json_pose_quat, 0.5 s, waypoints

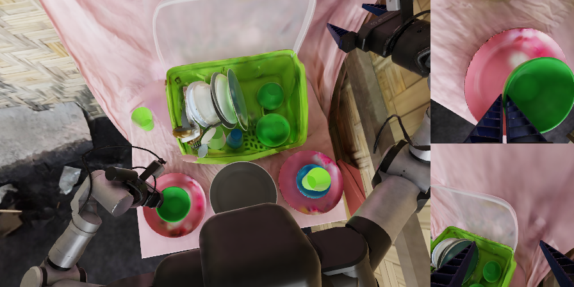R 526 -386 507, 86 29 -41, 32 -95 -1, 103. L 259 187 83, 0 -34 -94, -71 -66 24, 6. Camera 150 17 1076, 24 -5 -97, -22 -98 0
{"right": {"position": [0.526, -0.386, 0.507], "rotation": [0.090, -0.830, -0.134, -0.534], "gripper": 0.103}, "left": {"position": [0.259, 0.187, 0.083], "rotation": [0.159, 0.908, -0.381, 0.069], "gripper": 0.006}}

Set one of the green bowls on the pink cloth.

{"right": {"position": [0.526, -0.386, 0.506]}, "left": {"position": [0.317, 0.209, 0.111], "rotation": [0.145, 0.945, -0.280, 0.090], "gripper": 0.000}}
